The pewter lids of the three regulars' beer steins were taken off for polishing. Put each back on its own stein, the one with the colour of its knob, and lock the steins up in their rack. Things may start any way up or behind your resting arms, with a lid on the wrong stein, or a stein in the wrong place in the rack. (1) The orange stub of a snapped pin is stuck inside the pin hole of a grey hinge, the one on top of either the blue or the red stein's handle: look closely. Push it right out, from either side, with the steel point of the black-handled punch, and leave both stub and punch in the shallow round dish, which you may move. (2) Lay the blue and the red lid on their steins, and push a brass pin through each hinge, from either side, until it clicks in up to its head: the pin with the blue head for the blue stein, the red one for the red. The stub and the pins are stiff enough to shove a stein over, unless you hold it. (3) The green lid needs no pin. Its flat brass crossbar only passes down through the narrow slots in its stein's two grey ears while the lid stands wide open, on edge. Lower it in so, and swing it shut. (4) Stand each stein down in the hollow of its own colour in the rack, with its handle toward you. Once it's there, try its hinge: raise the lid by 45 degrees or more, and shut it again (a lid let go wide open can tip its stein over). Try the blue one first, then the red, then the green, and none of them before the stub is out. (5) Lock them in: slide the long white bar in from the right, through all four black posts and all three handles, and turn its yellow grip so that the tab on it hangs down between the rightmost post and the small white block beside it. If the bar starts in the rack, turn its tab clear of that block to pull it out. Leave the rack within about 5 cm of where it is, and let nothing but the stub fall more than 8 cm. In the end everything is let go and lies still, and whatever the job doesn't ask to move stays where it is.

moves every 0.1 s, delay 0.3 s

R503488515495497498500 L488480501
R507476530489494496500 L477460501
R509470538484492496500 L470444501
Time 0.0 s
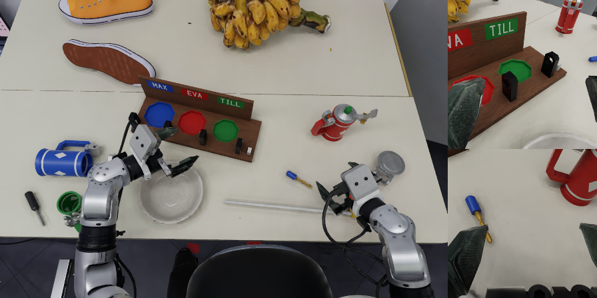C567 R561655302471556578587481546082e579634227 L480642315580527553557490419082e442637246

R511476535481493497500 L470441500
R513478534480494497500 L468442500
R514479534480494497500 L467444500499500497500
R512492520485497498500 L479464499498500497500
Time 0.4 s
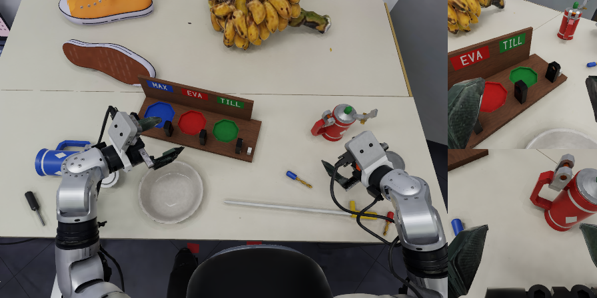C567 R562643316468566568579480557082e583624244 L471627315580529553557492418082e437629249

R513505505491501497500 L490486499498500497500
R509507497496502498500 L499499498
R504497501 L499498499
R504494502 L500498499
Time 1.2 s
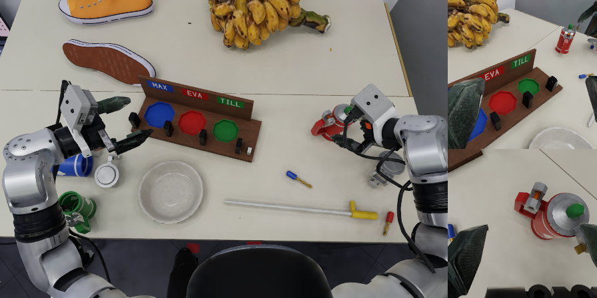C567 R565639324466578552575489565082e582611258 L463613315580527553557490419082e434619252

R501498501
hold
hold
hold
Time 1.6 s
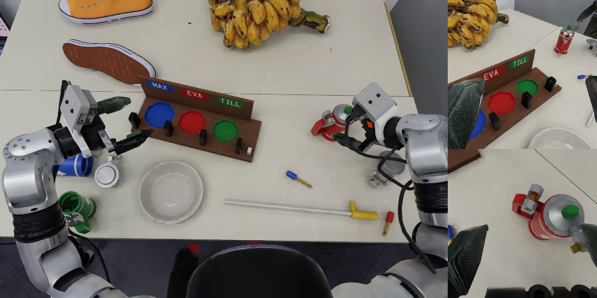C567 R565637325467578554576488564082e582611258 L463613315581527553557489418082e434619252

hold
R502491511502500500462 L493501501497496500460
R505480522505500500462 L487501501494492499460
R508476529507500499476 L483502502491489499474
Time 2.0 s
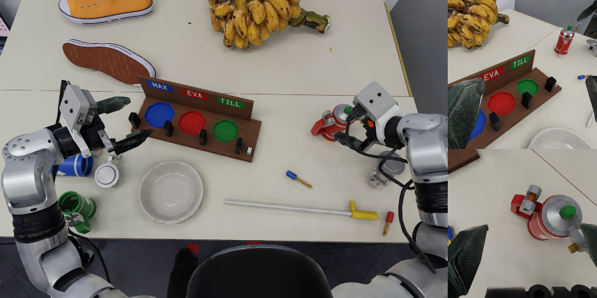C567 R565637325467577554576488564082e582610259 L463612315581527553557489419082e433618251

R507489518503500499495 L488502501493493499493
R507489518503501499500 L488502501493493499500
R507483522505501499500 L485502502493491499500
R507477529507501499500 L482502502491489498500
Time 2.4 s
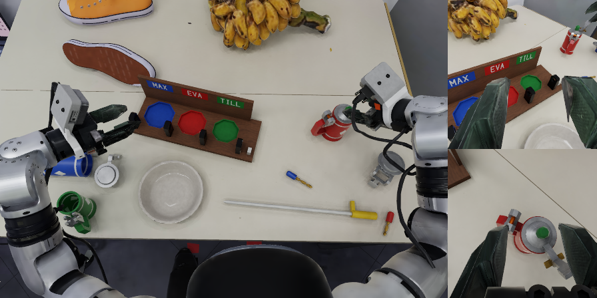C567 R567629332466573560576484563044e579607263 L459613315576530557563483424042e433617250

R507488519504501498500 L488501501494492499500
R508489519505503499500 L487501501494492499500
R509483522508504500500 L484502502492490499500
R508477527510505501500 L482502502491489498500
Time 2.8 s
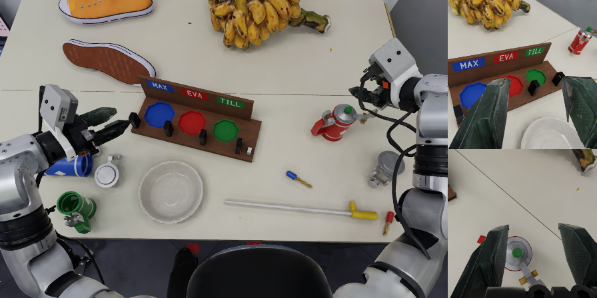C567 R569621342467567566577479560044e573602270 L453614315570535562571475434042e432615250

R511481524511508502500 L476507501489487498500
R513485522512511504500 L470512500487485499500
R512487517514513506500 L464517499486483500500
R507486515515512507500 L462522498485482501500
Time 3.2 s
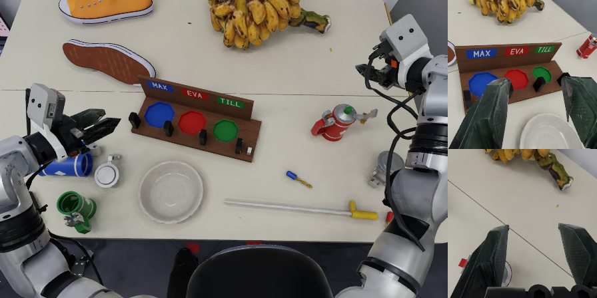C567 R571612350470558576582475552044e568597274 L447614315563539567578468446042e431613249

R499487510511507505500 L472518499490487502500
R494484508511505505500 L472520498491488502500
R496487506511507505500 L468522497491488503500
R497490505510507505500 L466524496490488503500
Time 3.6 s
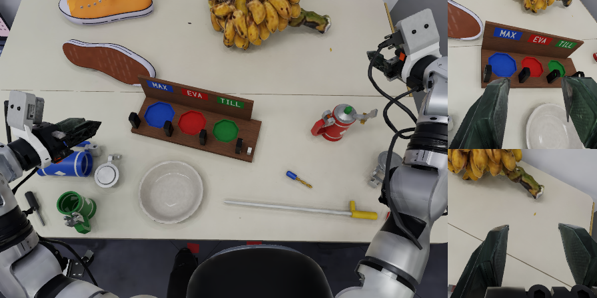C567 R576610355480545587591475534044e568599274 L437619314551549571585460466042e430610248

R495488504510507506500 L466527495490488504500
R496489503510508506500 L465529494491489504500
R495493502510508506500 L463530493491488504500
R493492502507504504500 L474521494493492503500
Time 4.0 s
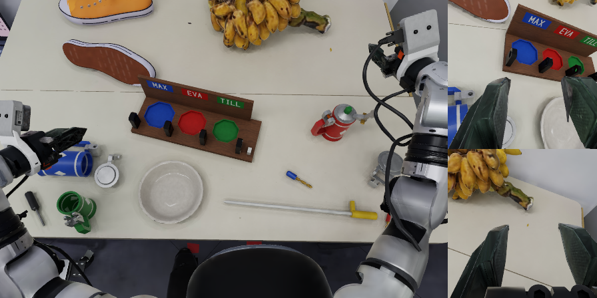C567 R578608356487534593595478521044e571605272 L427625313542556572589458481042e430609247

R492493501507506504500 L475521492493492504500
R494497499506509505500 L472524490492490505500
R492498499507510505500 L467527489491488506500
R492498497507511505500 L466528486490487507500
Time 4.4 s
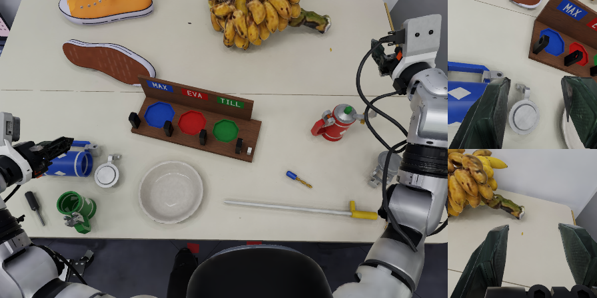C567 R579607356496527596598483509044e571610271 L418633311533562571591459494042e430609247

R492501496507513505500 L466530483489486508500
R493501495505511504500 L473525485490489507500
R492502493504513504500 L474523483490488507500
R492506491504516505500 L472525479489485508500
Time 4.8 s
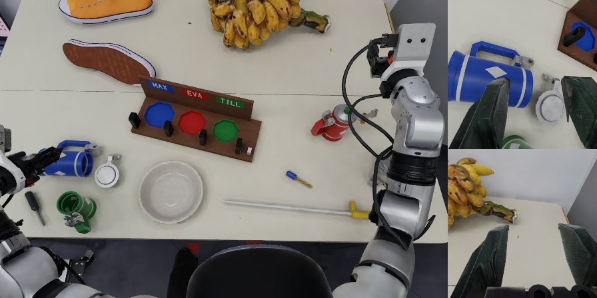C567 R578609356508521597599488495044e570616271 L409640307521569569593463509042e430610246

R490505494503511503500 L480519483491489506500
R492504492502513503500 L484514484492489507500
R491509490501516503500 L481516479491487509500
R486515487499519504500 L478519474489485510500
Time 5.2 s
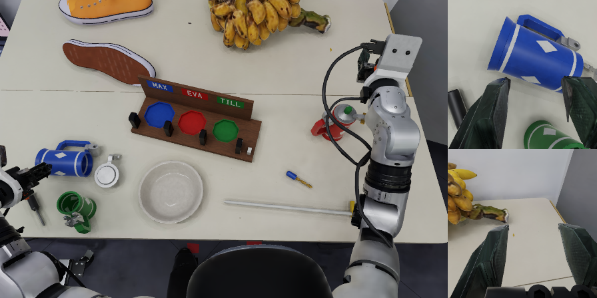C567 R576613353525519595597496475044e564624271 L399649300504579561592473529042e429612244

R490514485499521502500 L479517475490484509500
R489515484498521502500 L478517474489483510500
R488514484498521502500 L477518471488483511500
R487513484498521502500 L482511479492489509500e500506495
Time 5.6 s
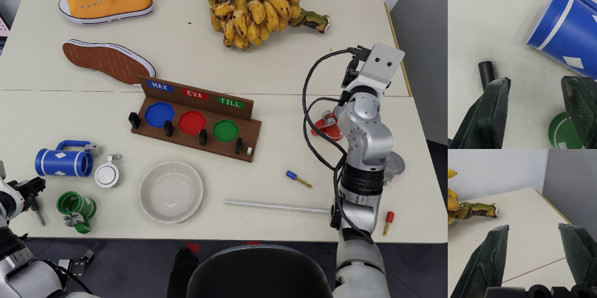C567 R574618350542523588590501457044e557629272 L394655293489585552588484545042e429616242

R486512484498521502500 L489504488495495505500e498500495
R485514484498520502500 L497500497
R485514484498520502500 L498501498
R485513486498519502500 L497501497
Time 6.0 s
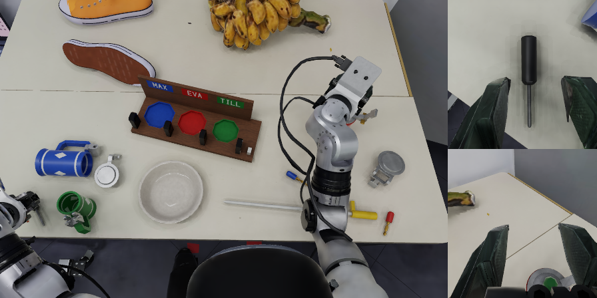C567 R571627343564531570573502432044e544632272 L388660285474588540580496560042e430620241

R486510489499516501500 L497501497
R487507491499513500500 L498501498
R490500496501507499500 L498501498
R489498498501504499500 L498500498
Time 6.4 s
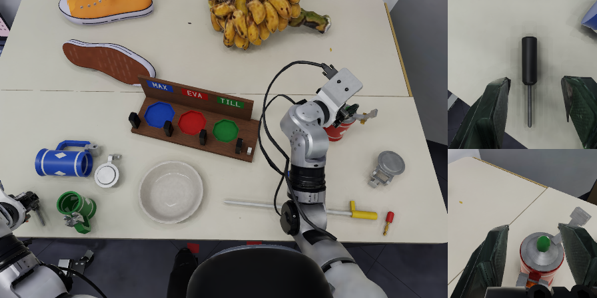C567 R568635337578539550554500416044e536632272 L388660285474588539580497560042e429619240

R489498498501504499500 L499500499
R488498498501504499500e485495500
R489497498502504499500e485495500
R491497498502504499500
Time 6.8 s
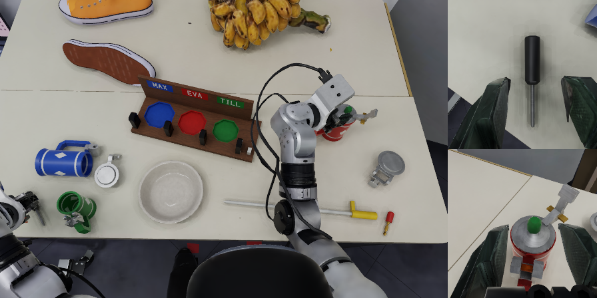C567 R567638334582541540545498410044e533631272 L388660284473588538580498560042e429619240

R492496499502504498500
R490496500502503498500
R490493502502501498500 Le498497496
R492491503503499498500 Le498497496
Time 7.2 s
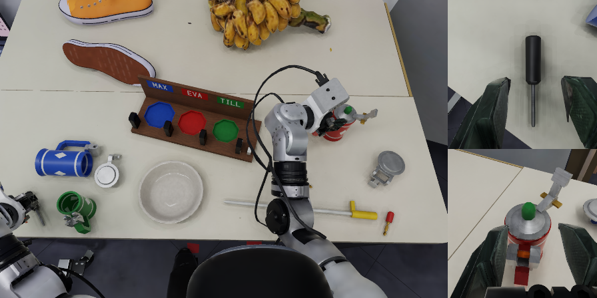C567 R566641332584543533538498407044e530630272 L388660284473588538580498560042e429619240

R492490504503498497500 L502500502
R493489504503497497500 L501500502
R493489504503497497500
R493489504503497497500
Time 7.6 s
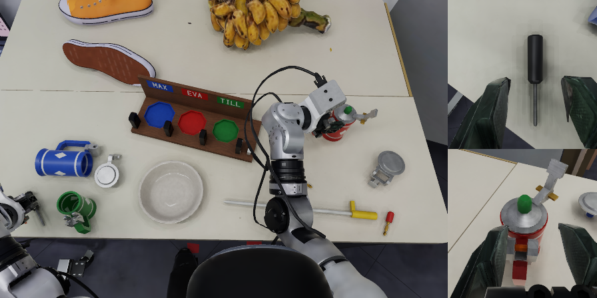C567 R565642331584544530535497406044e530629272 L388660284473589538580499560042e429618240

R494492503502498498500
R497495502
R498497501
R499497501
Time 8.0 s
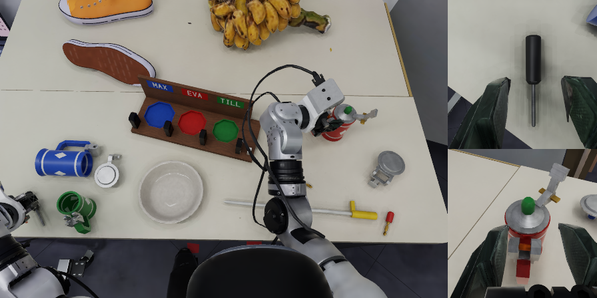C567 R564640332585542533537498407044e529629272 L388660284474589538580498560042e429618240

R499498501
hold
hold
hold
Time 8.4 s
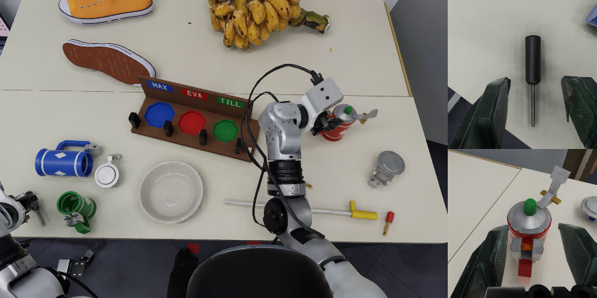C567 R563639332585542533537499407044e529629272 L388660284473589538580498560042e429618240

hold
R508504503500501500500 L498507503
R514506505 L496513506
R515506505 L496513506
R513506504500501500500 L496514502
R511506504 L497513501
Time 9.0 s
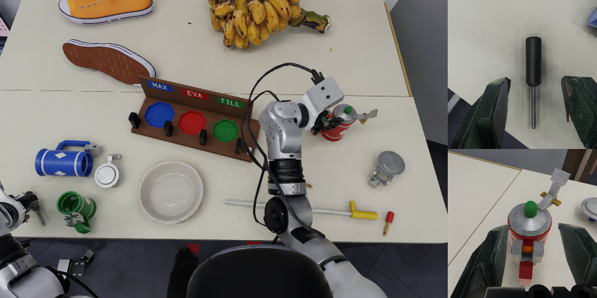C567 R565639333585541532536498407044e530628273 L387661286474588540580497560042e429618241

R511506504 L498512502499500501500
R509505503 L498510501
R508504503 L499509502
R508504503e500496502 L498508502
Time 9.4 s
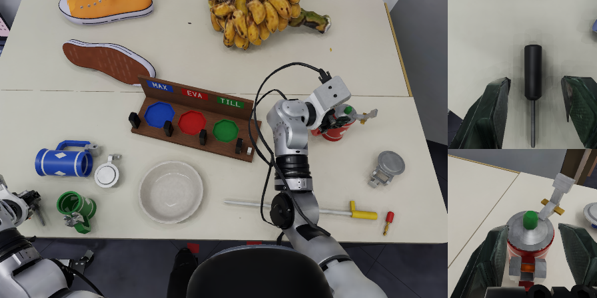C567 R569641334586540532535498406044e533628274 L386665287473588539580497560042e430618243

R508504503e500496503 L499509502
R509503502 L498509501
R506503501 L500507500
R505501500 L500506499
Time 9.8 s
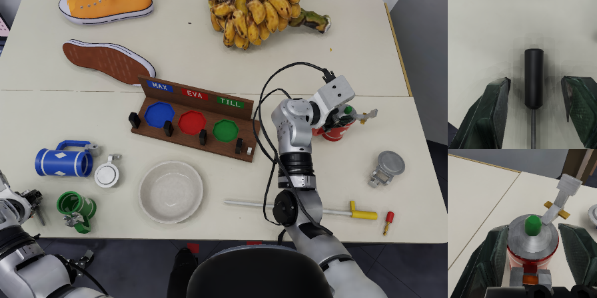C567 R572642336585541532535499407044e534627275 L385667288473588540579497561042e431618245

R503500500501501500460 L501504499499501500460
R503500500501501500460 L501504499499501500460
R503500500500501500471 L502503500499501500473
R503499500500501500486 L502503500499501500485
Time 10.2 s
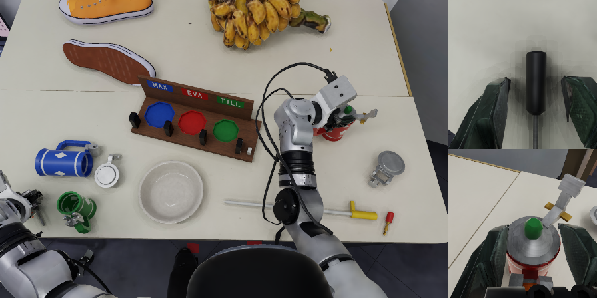C567 R572643336585541532536499407029e534626275 L385668288472588539579498561027e431618246

R502499500500500500486 L502503499499501500485
R501499500500500500486 L502503499499501500485
L502503499
L502502499
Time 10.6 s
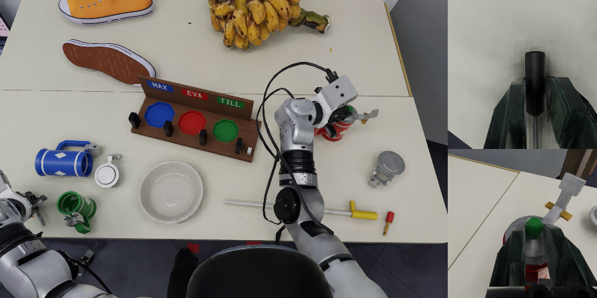C567 R573643336586541531535499406014e534626275 L385668289472588539580498560015e431618246

L502502499
L502502499
L501502499
L501502499
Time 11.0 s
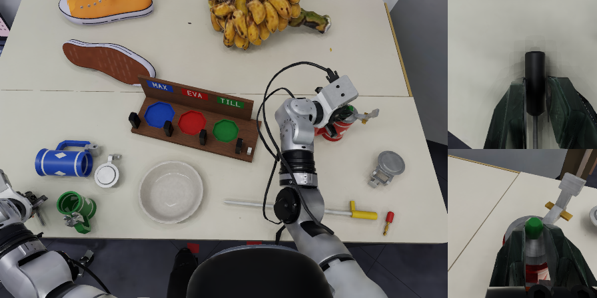C567 R573643336586541531535499406014e534626275 L385668289472587540580499560015e431618246

L501502499
L501502499
L501502499
L501502499
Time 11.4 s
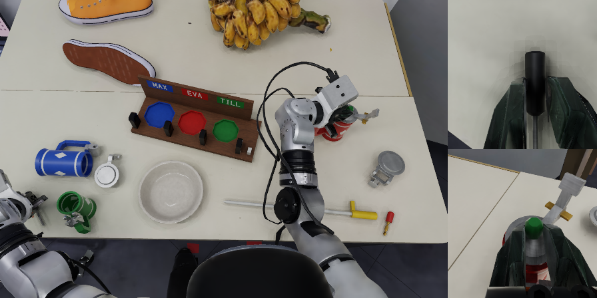C567 R573643336586541531535499406014e534626275 L385668289472587540580499560015e431618246

L501502499
L501502499
L501502499
L501502499
R502487500 L502487500
R503474499500499500490 L503471501500501500490
R517480498499494501490 L510464509502506500490
R530493496498490502490 L514462518504511501490
R535504497498487503490 L519469520504513500490
R533506496498486504490 L521470520503514499490
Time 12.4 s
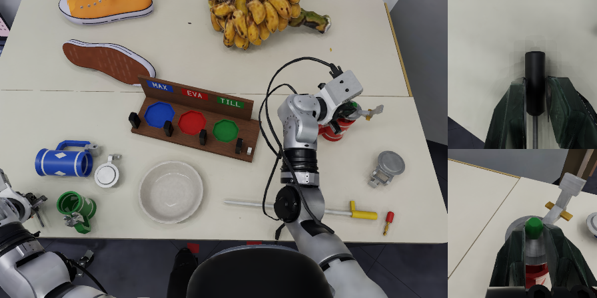C567 R575637336585541533537498407014e536626275 L387663288474589538581499558015e430616245

R532508496498485504490 L522470521504515499490
R533509495497484504490 L522470521503516500490
R531509490497483504490 L524472521503516500490
R528508484498483504490 L525471521503517499490
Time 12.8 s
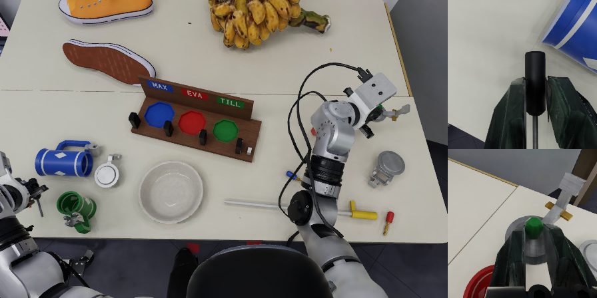C567 R590639334579544543549495413014e544631273 L394654295483588544589495544015e430613246

R523506484499484504490 L521474517502515500490
R520503480500484503490 L520476515502515501490
R519503475500483503490 L522477515502515501490
R517502474500484502490 L521476515503514501490
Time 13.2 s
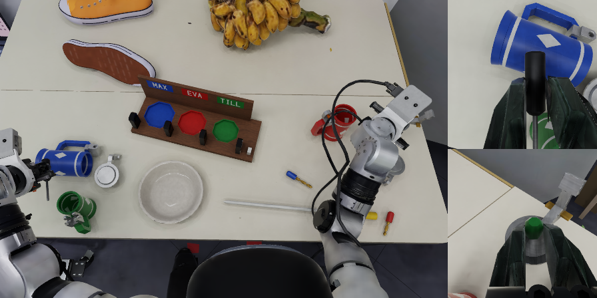C567 R603641329569548554564493424014e556634267 L405645303496587549596490525015e430608249

R514500473501484502490 L522477514503514502490
R513500470502483503490 L525479514503515502490
R513499469502485502490 L525480513503515501490
R510498470503485503490 L529481512503516501490
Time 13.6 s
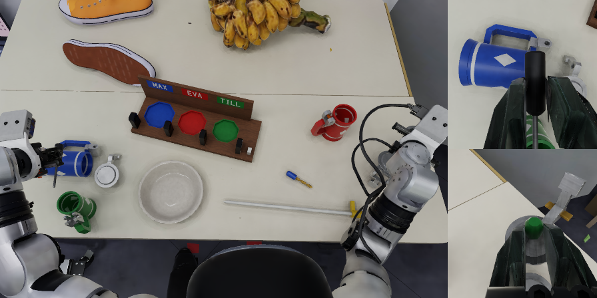C567 R610642321559549564576492436014e567637258 L412640308505587550599489509015e431604252

R508499470503484503490 L532482512503517501490
R509497472503486502490 L530483512503515501490
R506497474504486502490 L531484511503515502490
R505498474505486503490 L534485510503516502490
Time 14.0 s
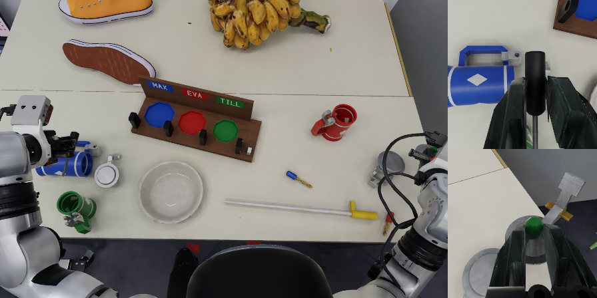C567 R614645308543552574588492454014e577636242 L424634313516586549599489488015e433602254

R506499474504488503490 L532485509504515501490
R505499476504488503490 L533486508504515501490
R503501476503487503490 L536486508504515502490
R503502476503488503490 L536486507504515502490
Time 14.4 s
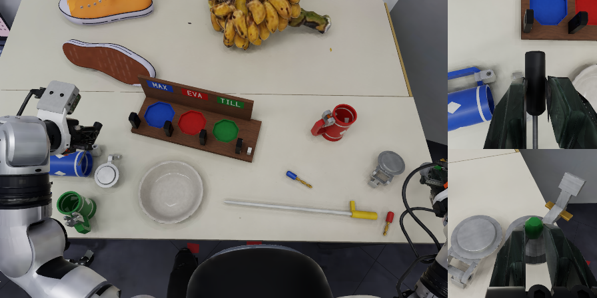C567 R615647300528553580595495469014e580634230 L435631316523586546595490472015e435600257

R502502476503488502490 L535488506505515502490
R501504476503488502490 L537489505505516501490
R501504476502489502490 L536489505505515501490
R500507475501489503490 L537490504505515501490
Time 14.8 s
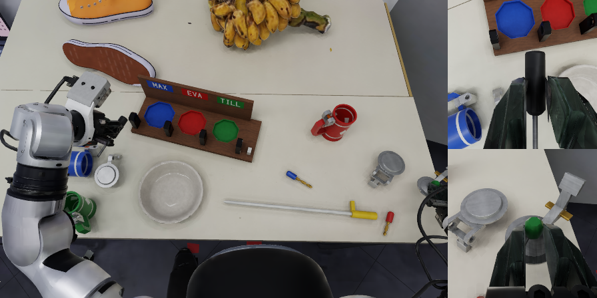C567 R613651293508553584599502489014e581631221 L449629318530586542588492453015e437600261

R499510473500487503490 L539492502504516501490e508494507
R500508475501489502490 L535492502504515500490e508493506
R502511477501491501490 L537496500504516500490
R502514479501492501490 L539501498504518500490
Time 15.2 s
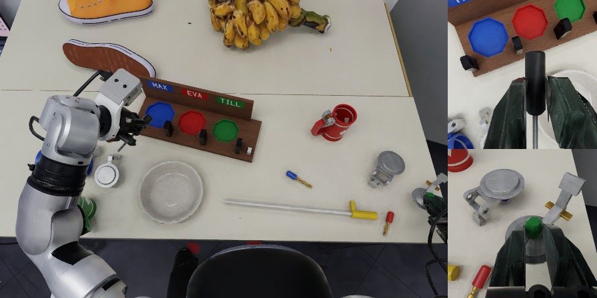C567 R610654286490552585599507507014e581630217 L462629319536586537578495437015e440600264

R503515480500495501490 L535499498505516500490
R505512485 L533502496504515499490
R507510489 L534505494504516499490
R508508492 L533505494504516499490
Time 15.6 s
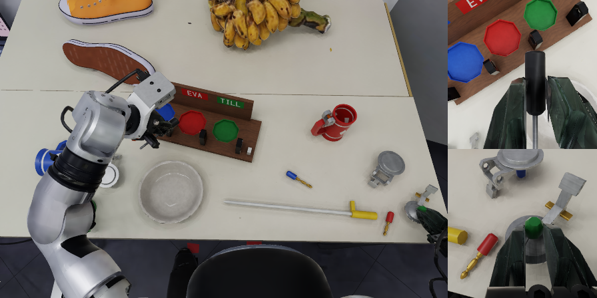C567 R608661281478553582597509521014e581630218 L474631318541586530564496423015e443601267

R508504492 L531507492504515499490
R508500491 L530511490503516499490
R507499491500503500490 L530513489503516499490
R507499491500503501526 L528514488504515499490
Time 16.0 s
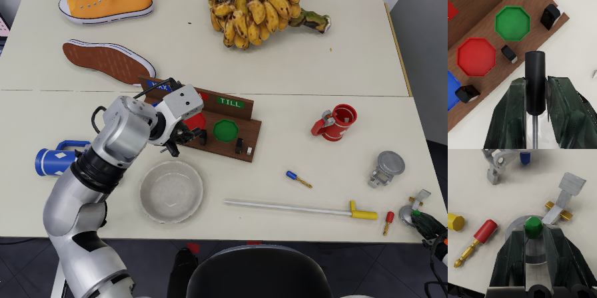C567 R608664281476552582597509522014e580631219 L484636315545586523551496414015e446604269

R507499491500503501526 L527517487504515499490
R508498491500504500520 L526518487504515499490
R507496495501503499500 L519509493504511499490
R504496497 L518509494504510499490
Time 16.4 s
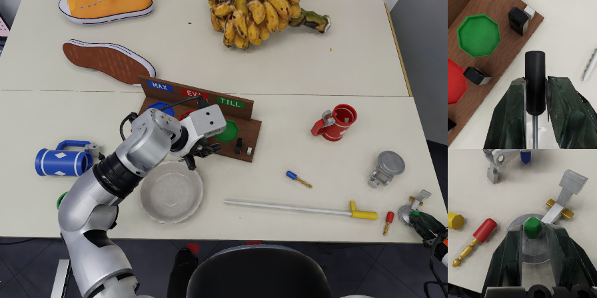C567 R608665280476552582597510523028e580631219 L494645309548587513535495406015e448609270

R502497499 L520514492504512499490
R501498500 L523518489504514499490
L518511494505510499490
L514509497504508499490
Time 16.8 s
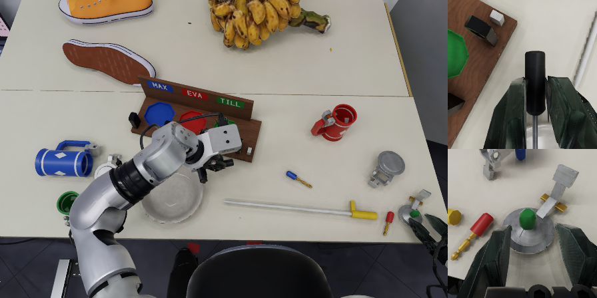C567 R610664279478552582597509520039e580631219 L501653304549587505521494402015e450614270

L512509499504506499490
L511510501504505499490
L509508503504504498490
L507504504504503498490
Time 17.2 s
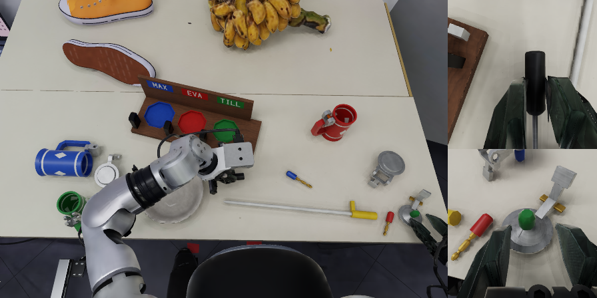C567 R610664279478552583598509520039e580631218 L507661298549587499507494400015e453618271

L506501504504503498490
L505500506504502499490
L504501507503501498490
L503501507503500498490
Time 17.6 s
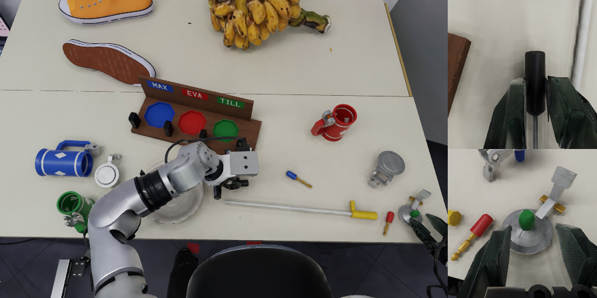C567 R610664279478552583598509520039e580631218 L509665297549587497503495400015e454621270

L503501507503499498490
L503499508504500498490
L502497508504500498490
L502496507503500499490
